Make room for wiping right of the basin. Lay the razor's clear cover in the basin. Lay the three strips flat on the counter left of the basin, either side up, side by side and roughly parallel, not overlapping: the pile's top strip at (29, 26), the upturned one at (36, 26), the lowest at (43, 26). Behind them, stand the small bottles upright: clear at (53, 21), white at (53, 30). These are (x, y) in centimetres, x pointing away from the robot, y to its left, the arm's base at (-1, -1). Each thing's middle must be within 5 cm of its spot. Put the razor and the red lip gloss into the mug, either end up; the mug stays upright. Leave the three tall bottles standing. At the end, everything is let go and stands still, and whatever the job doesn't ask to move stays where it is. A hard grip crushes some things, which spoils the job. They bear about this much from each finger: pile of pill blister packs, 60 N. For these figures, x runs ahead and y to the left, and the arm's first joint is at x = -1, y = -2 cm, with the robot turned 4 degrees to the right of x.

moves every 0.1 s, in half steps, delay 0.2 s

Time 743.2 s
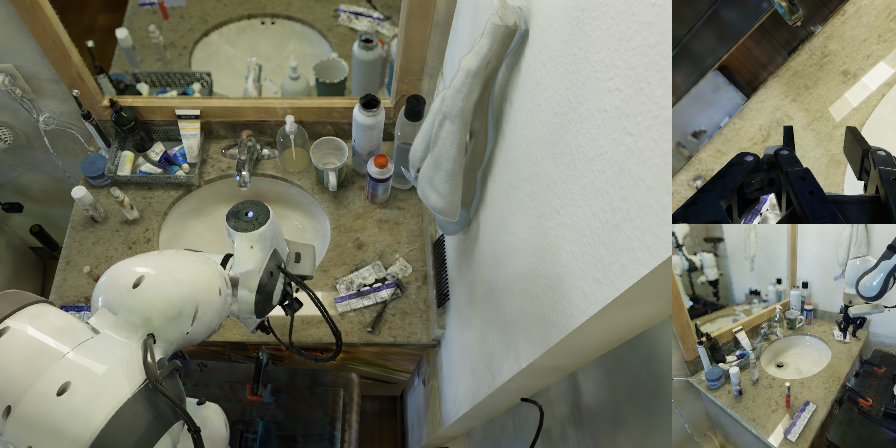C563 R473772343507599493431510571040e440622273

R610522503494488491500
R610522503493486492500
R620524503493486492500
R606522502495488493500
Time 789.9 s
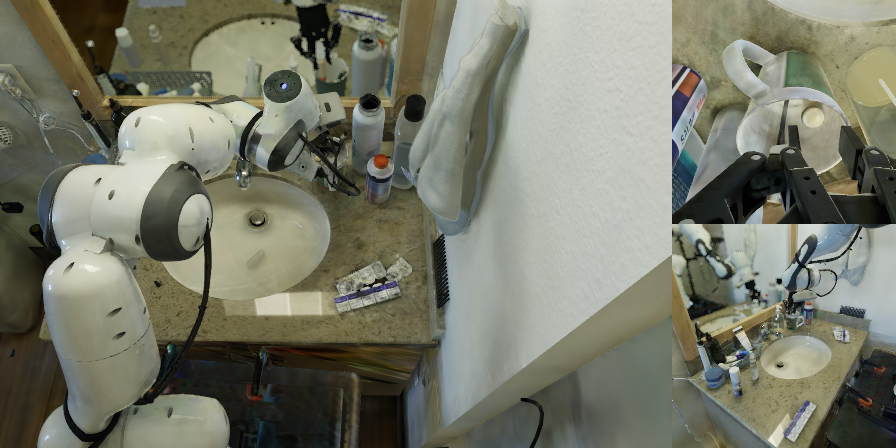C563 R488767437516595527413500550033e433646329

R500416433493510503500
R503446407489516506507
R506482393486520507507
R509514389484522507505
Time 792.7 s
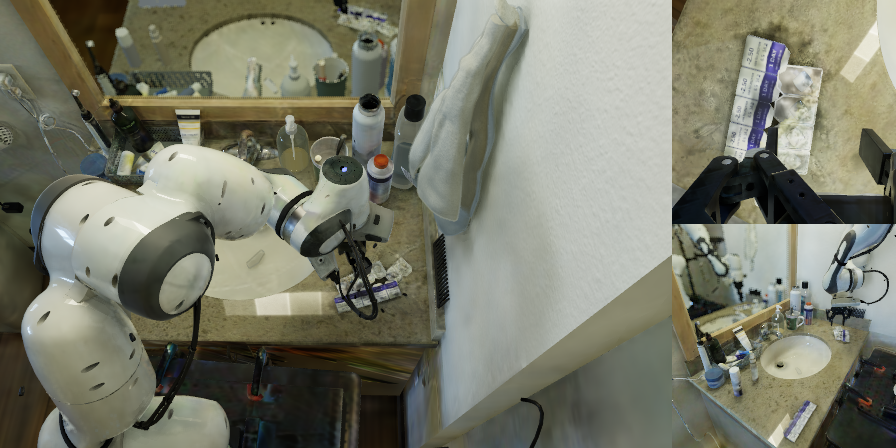C563 R507778368506600493450509586061e440634313

R538510506496506501500
R533508507496506499500
R529506510
R524506511
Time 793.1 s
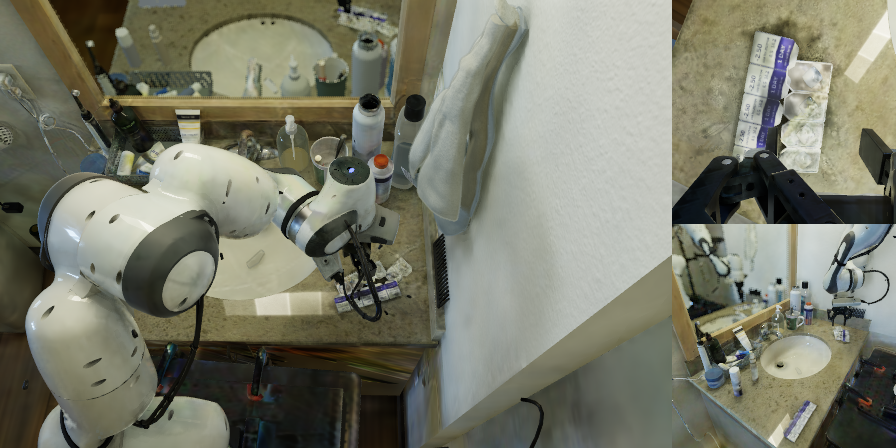C563 R509779367505600492452509587061e441635314

R524504513
R524504513
R522504511
R517504508
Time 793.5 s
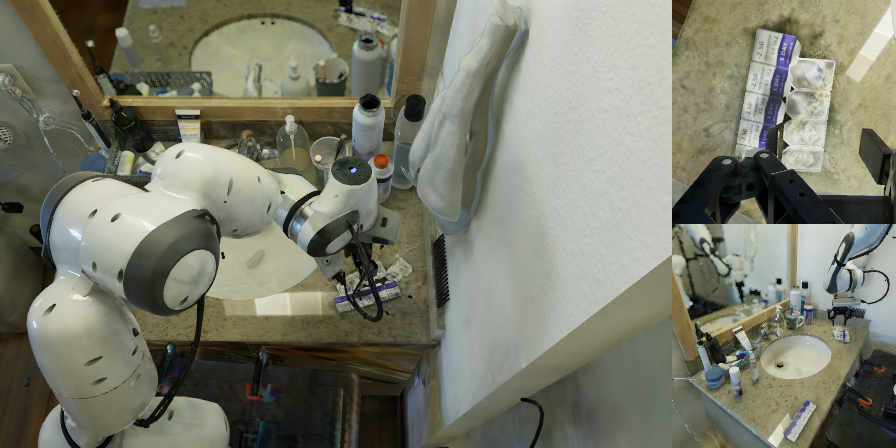C563 R510779368505599491453510588061e441636316

R509504504
hold
hold
R496498499
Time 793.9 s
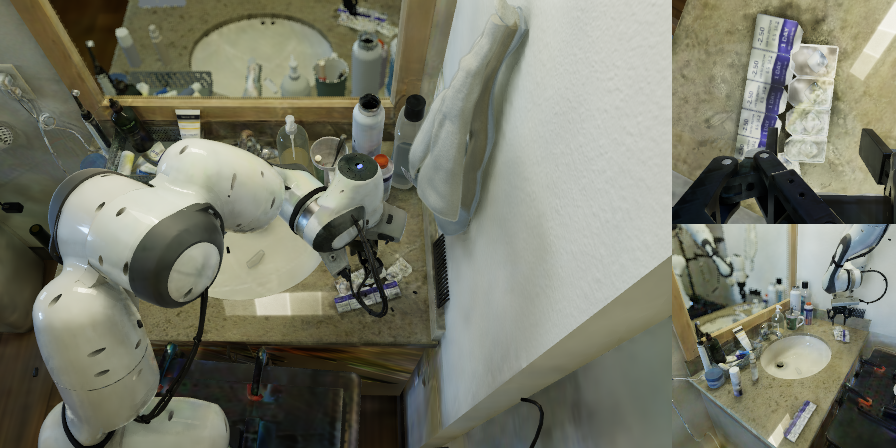C563 R512780369506599490453511588061e442637318

R496496499
R496496499
R496496499
R496496499
R496496499
R496496499
R496496499
R497522495
R497542493502502502500
R502550492
R508558490
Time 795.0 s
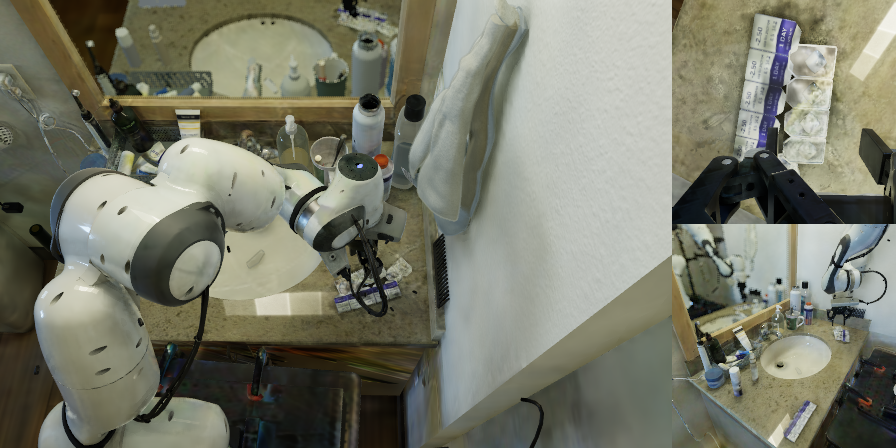C563 R511781369504600491454510588061e442638318

R514558491499500496500
R514556493499500494500
R515550497499500494500
R515544499499500494500
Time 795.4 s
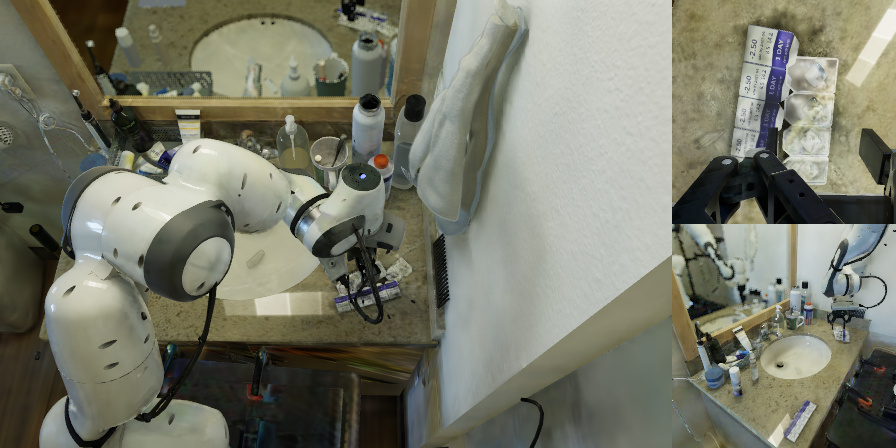C563 R510787368502600491455509589061e444640321

R516536499499500494500
R518534502499498494500
R518532502501498494500
R518534502501498494500
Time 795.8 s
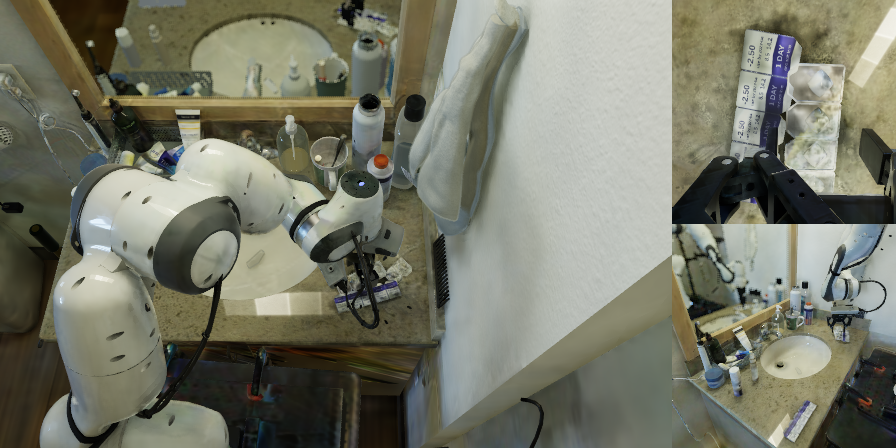C563 R510791367502600490456509589061e445642323

R518530502499498494500
R518526502499498494500
R518520504499498494500
R517518506499498494500
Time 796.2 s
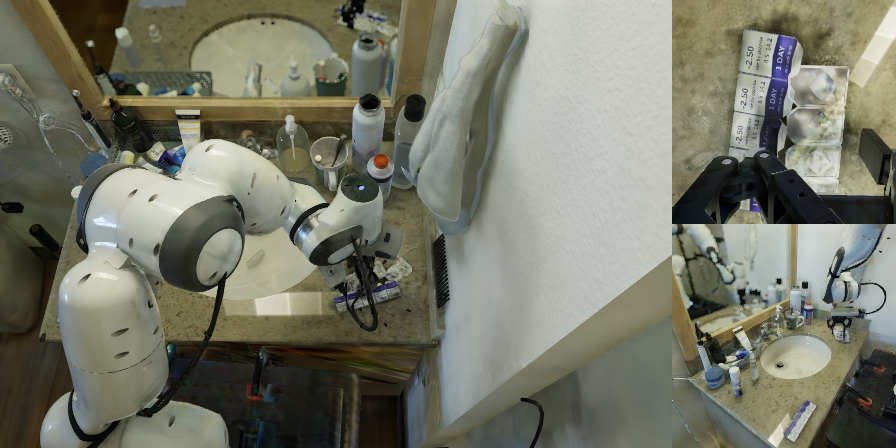C563 R510793367502600491456509589061e446643324

R518516504501498494500
R518516504501498494500
R514514501
R510510500
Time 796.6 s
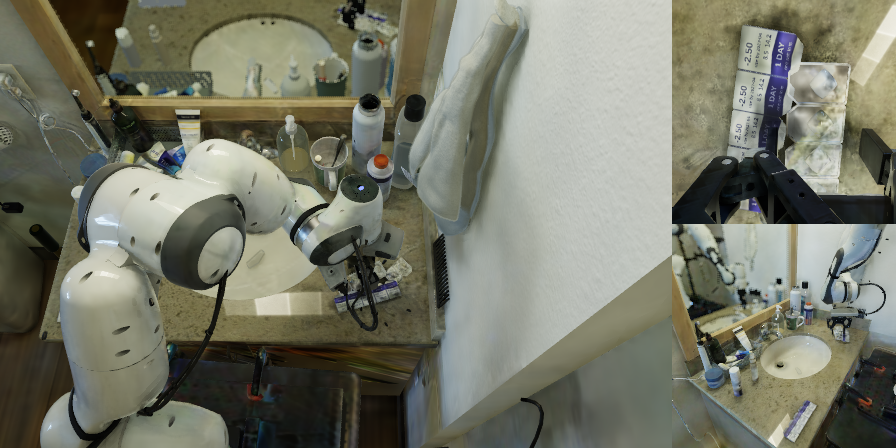C563 R511794367503600491456509589061e446644325

R506506501
hold
hold
R498496502
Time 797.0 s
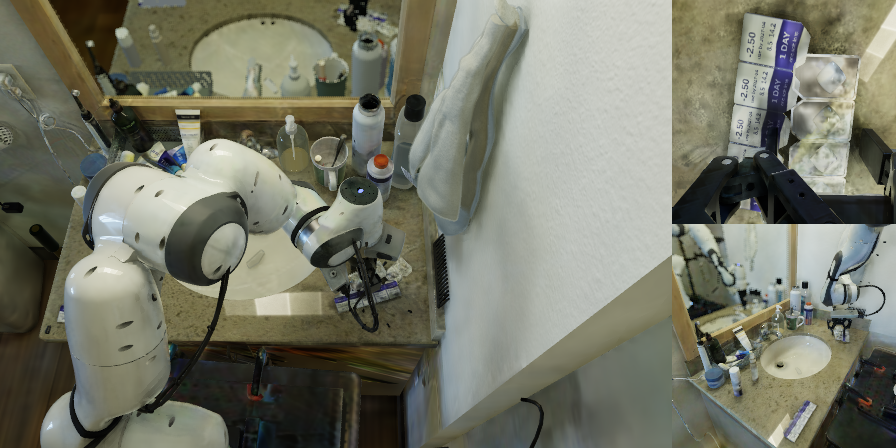C563 R513796367505599491456510589061e446645326

R498496500
R498496500
R498496500
R498496500
R498496500
R498496500
R498496500
R498496500500500500460
R498496500500500500460
R498496500500500500460
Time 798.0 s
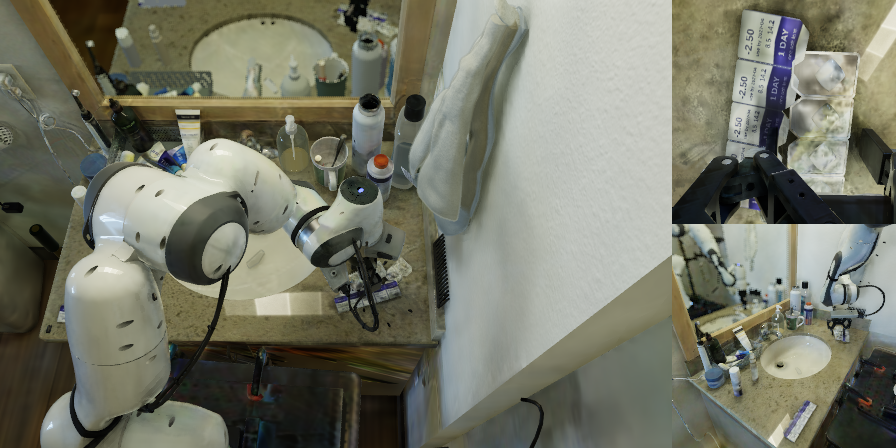C563 R513796367505599491456510589059e446646326

R496496499500500500460
R497500497500500502460
R497500495498500502460
R497500495498500502460
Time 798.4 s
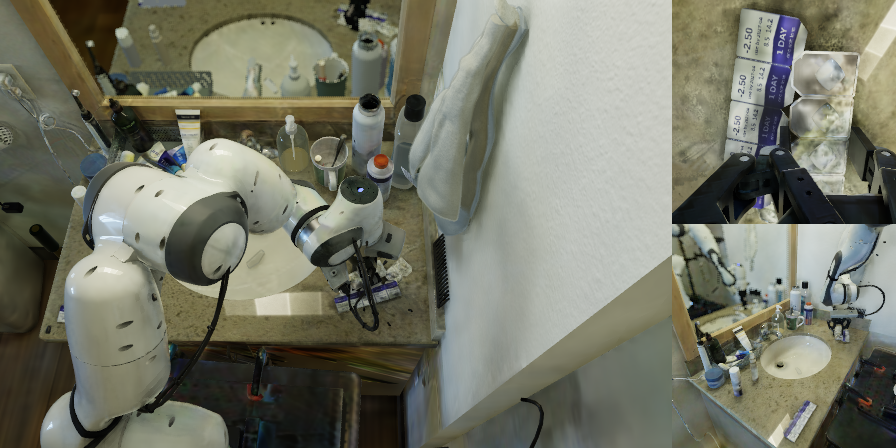C563 R513796368505599491456510589045e446645326

R497500495
R497500495
R497500495
hold
R500478498
R500458498
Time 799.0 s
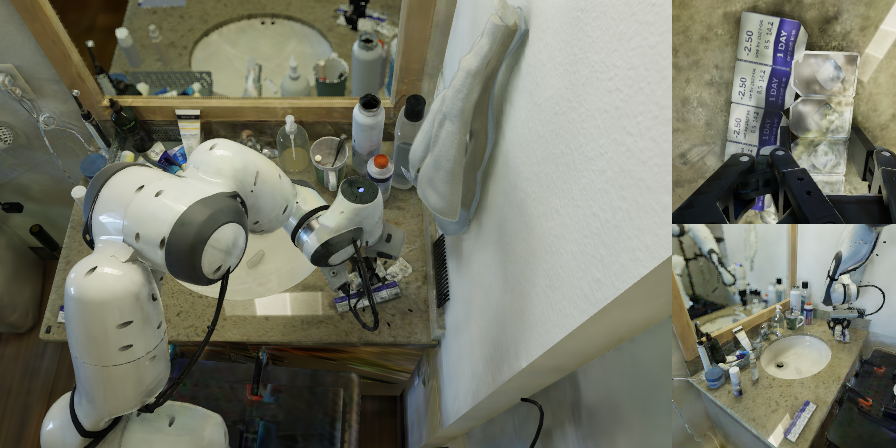C563 R512796367504599491456510589045e446645326

R502440500
R500428500
R496444499
R493466496
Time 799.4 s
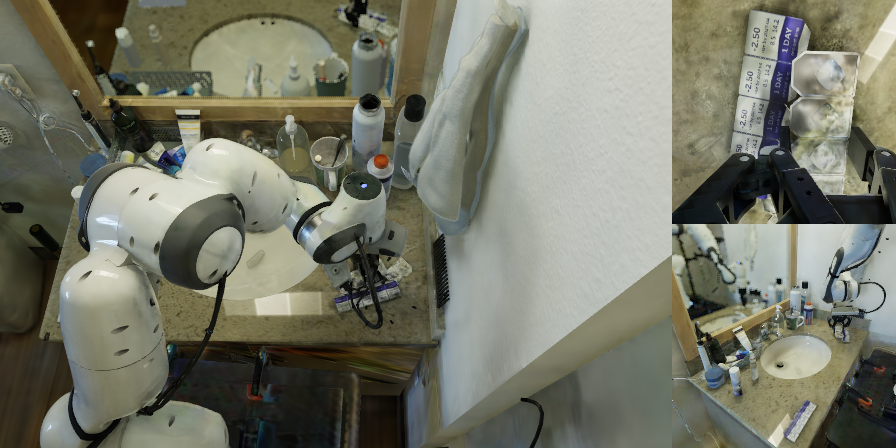C563 R514789368504600491454510588045e445642323

R491486494
R491498492
R495500495
hold
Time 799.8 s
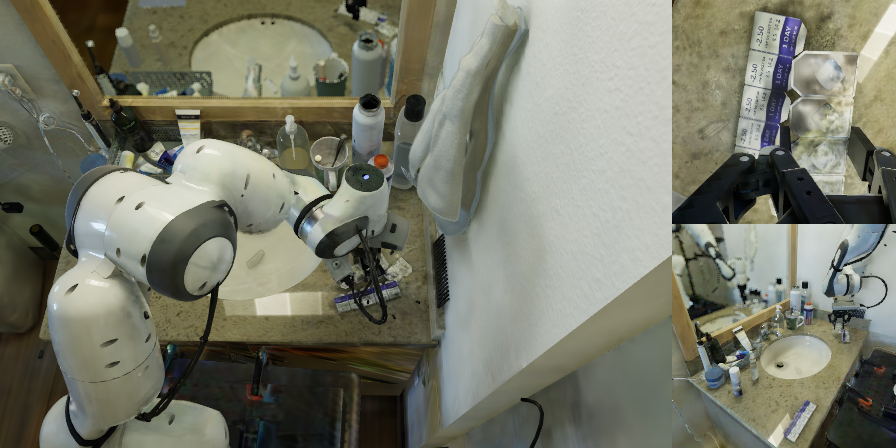C563 R512786367503599490455510589045e444640320

hold
R506498501
R506498501
R503498503
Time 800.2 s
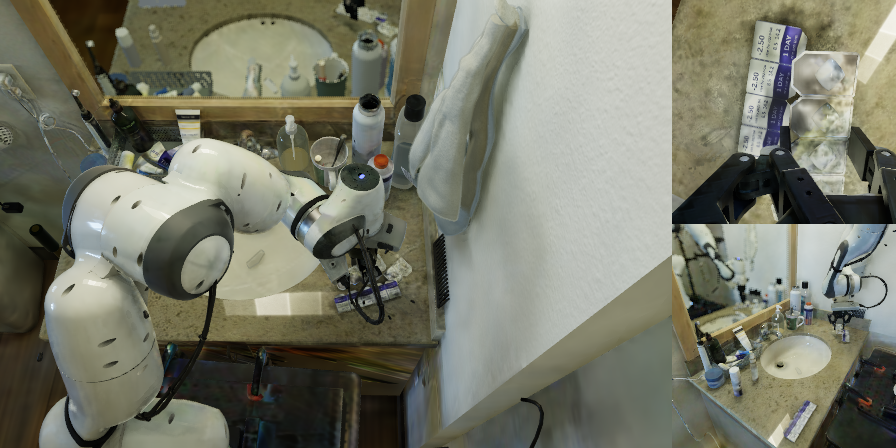C563 R512786367504599490456511589045e444640320

hold
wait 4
R475502501502502498490
R449504499
R421504498502506500490
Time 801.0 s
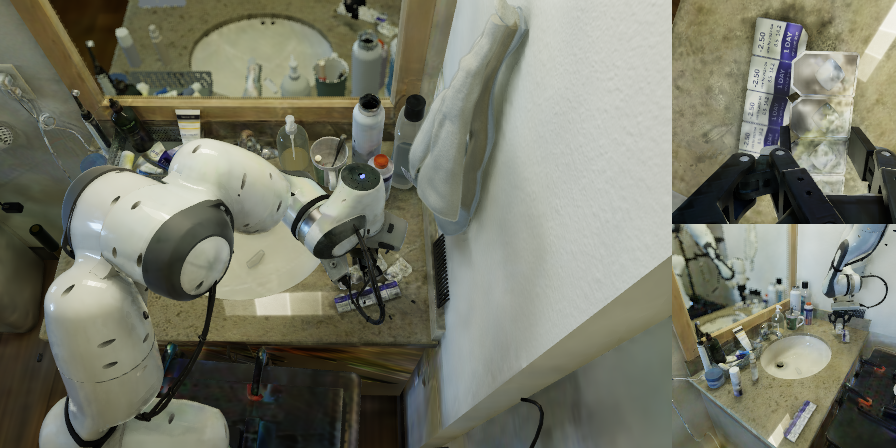C563 R512785367505599490456511589045e443639320

R400502497502508500490
R395500496504510501490
R424496494504506501490
R426496491504508501490
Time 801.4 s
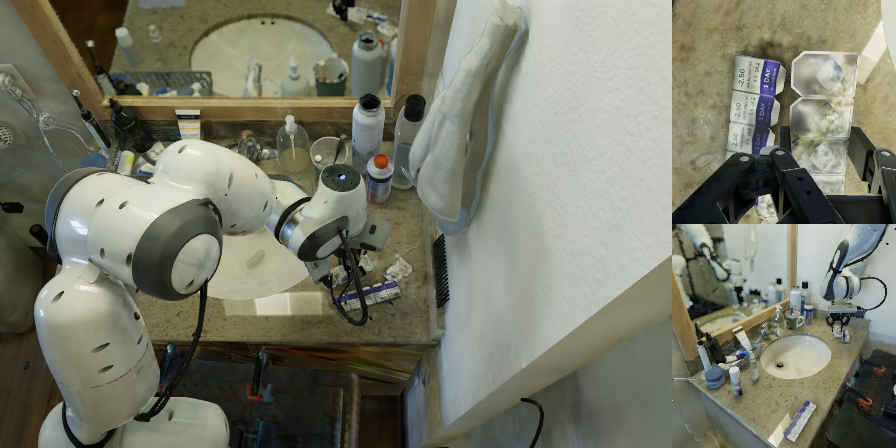C563 R498786368505599491459510591045e439637318

R424494490502508500490
R412496490502510500490
R428496491502508500490
R426496492504508501490
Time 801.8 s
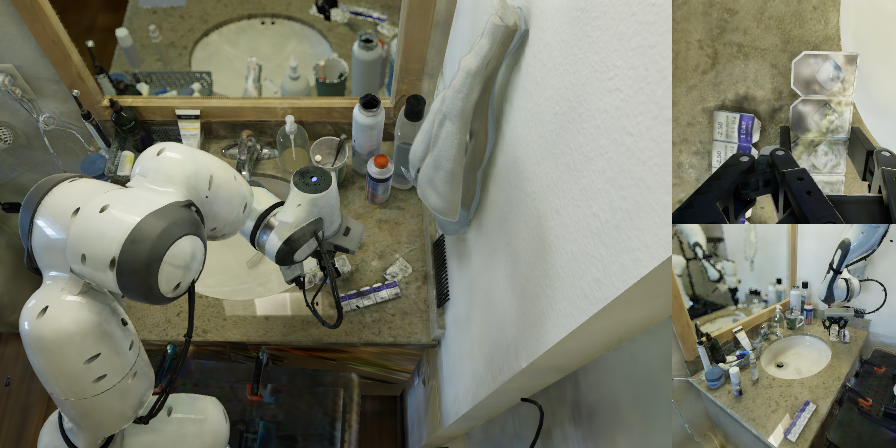C563 R488786367504600492462509592045e436635315

R424496490504508501490
R416496490502510500490
R432496492502508502490
R430496493502508500490
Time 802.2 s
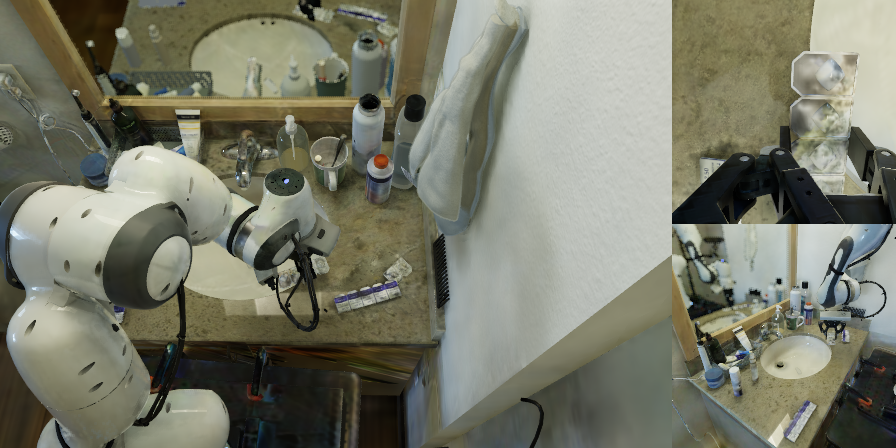C563 R476787367504600492465508593045e432632312

R428496493504510501490
R416496492504510501490
R432496494502508500490
R427496495502508500490
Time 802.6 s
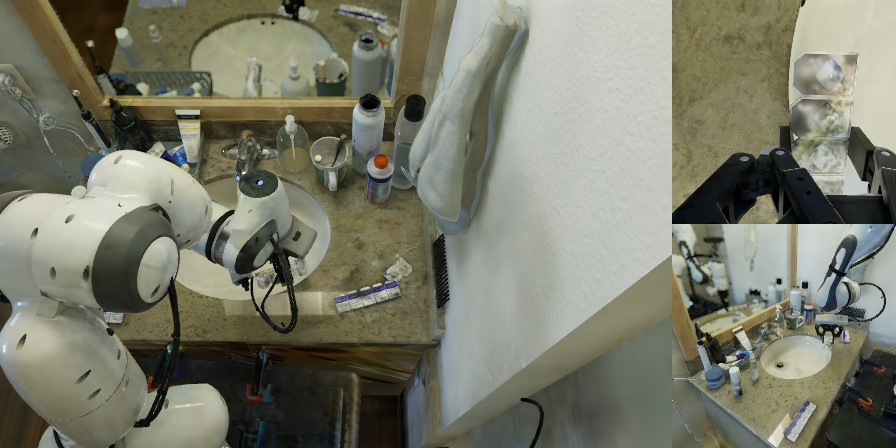C563 R465787367503600493468508595045e429631309

R425498496502510500490
R415498496503510503490
R433498496502508502490
R429498495502508502490
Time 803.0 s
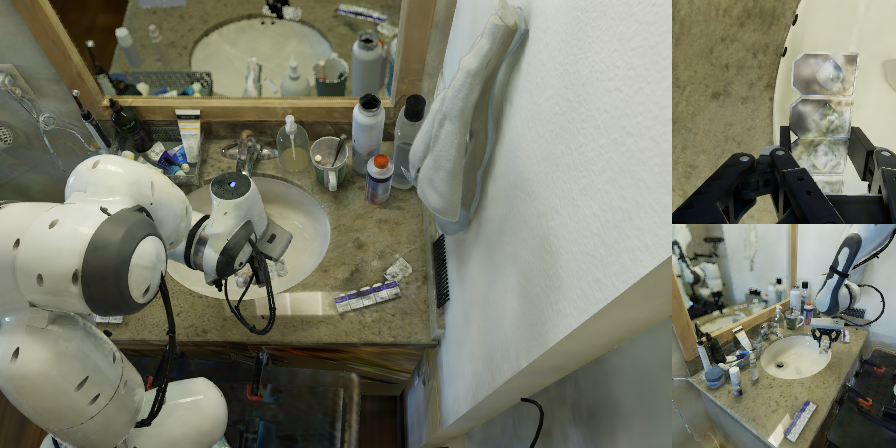C563 R453787366503600494471507596045e426629307

R425498496502510500490
R413498496504510501490
R429500497504508501490
R427500495502508500490
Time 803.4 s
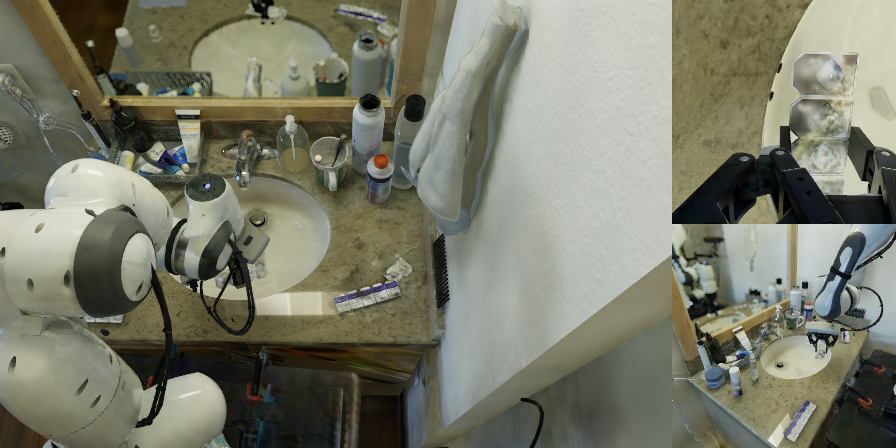C563 R441787366503600494475506597045e423629305

R425500496502510500490
R415500496502512500490
R433500498502508502490
R429500497502508502490
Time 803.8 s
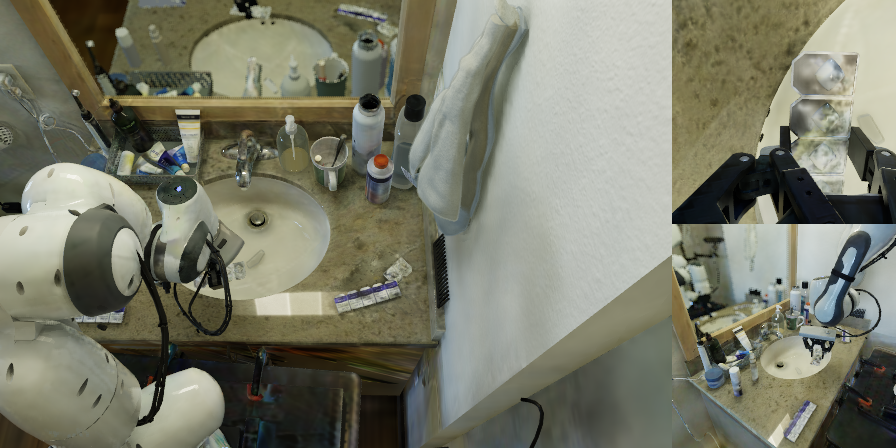C563 R428787365502600496478505598045e420628303

R427500497502510502490
R415500498502512502490
R431500498502510500490
R427500499502510500490
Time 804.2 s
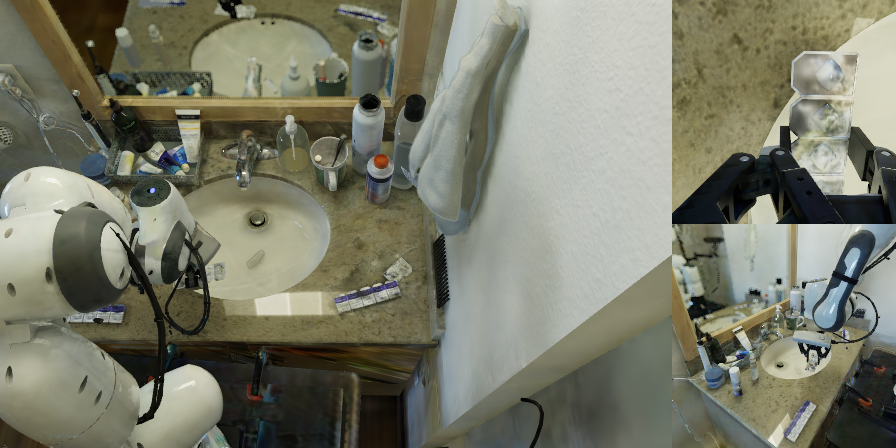C563 R418787365502600496481504598045e417628302

R424502500502512500490
R414502502502512502490
R432502504502510502490
R427502507502510502490
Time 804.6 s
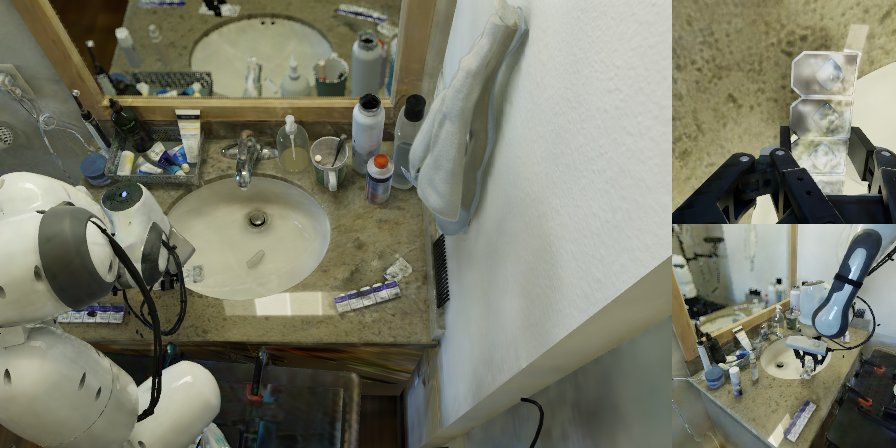C563 R406787364502600497485503599045e414628301

R423504508500512500490
R410506510500514500490e449514501
R427508507500510500490
R425514507498510500490
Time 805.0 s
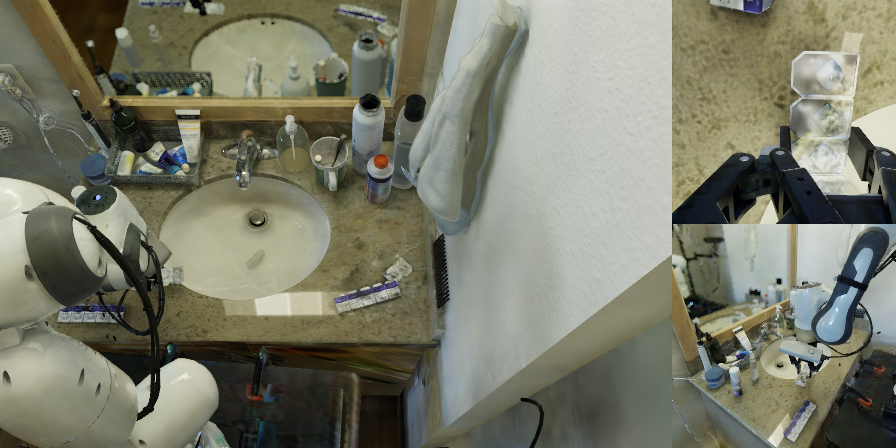C563 R395786364500600499488501599045e411628299

R427516509498512498490
R418518511497514497490
R434518511497512497490
R427520507497512497490
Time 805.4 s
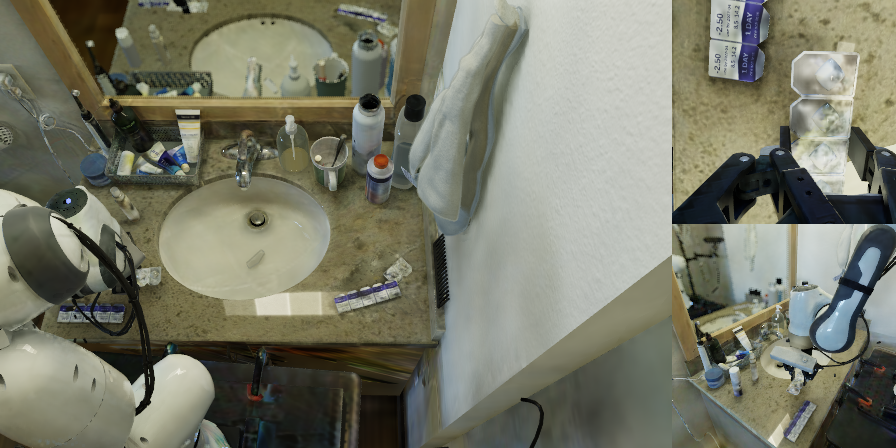C563 R383785363500600501491499600045e406629298

R423520506497512497490
R417520505494512499490
R429518505494512499490
R440528506494510499490
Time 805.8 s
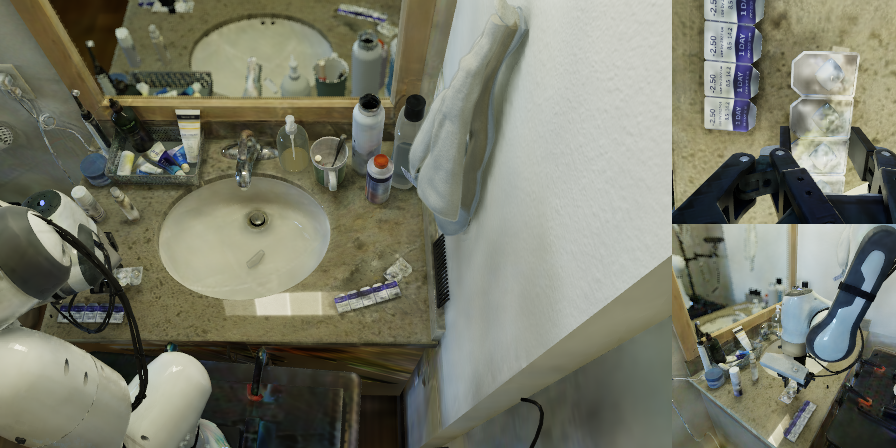C563 R370785363499600503495497600045e401631298

R452534506495510497490
R458538505495510497490
R466538505495508497490
R474540505495506497490
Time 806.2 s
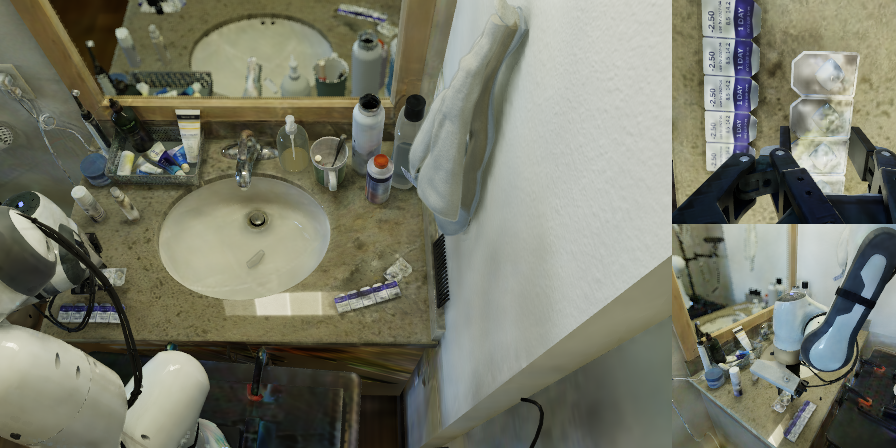C563 R363787363499600503497497600045e397633298

R483540505494506499490
R489540506494506499490
R491540506496504499490
R492538509
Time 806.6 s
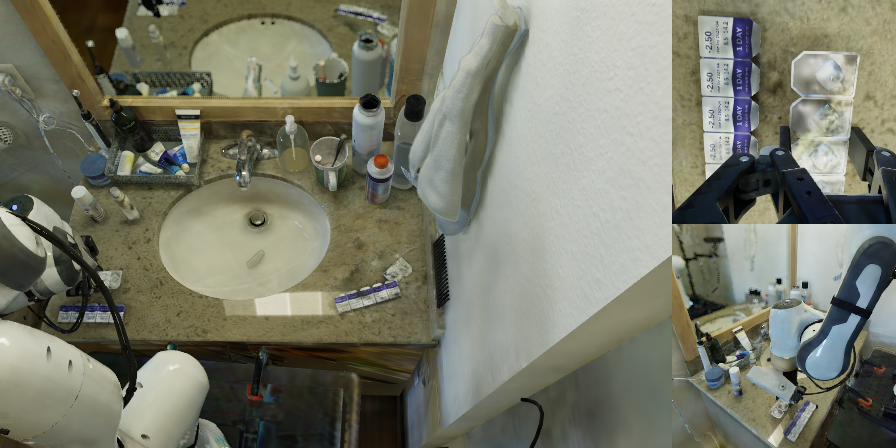C563 R362790362500600502498498600045e394635299

R494540511
R495534513
R495528513
R495524513
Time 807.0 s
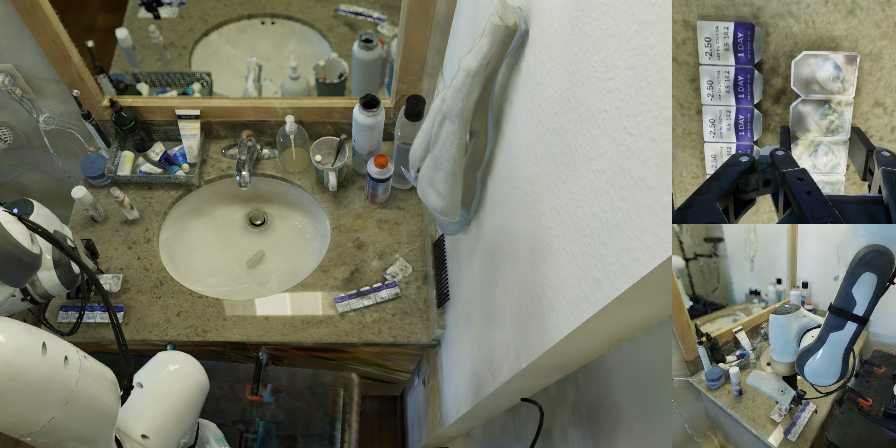C563 R361793362501600502499498600045e392636300

R496520511
R496518511
R496518511
R496518509
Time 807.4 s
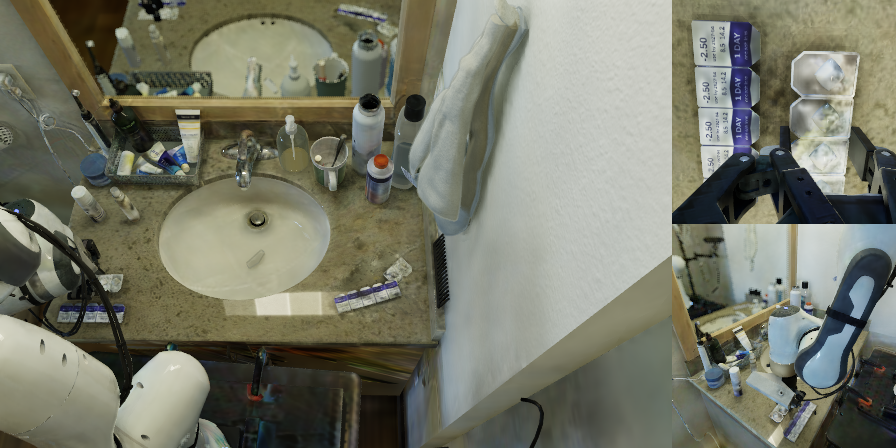C563 R361793363500600501500499600045e391637301

R498514508
R499508504
hold
hold
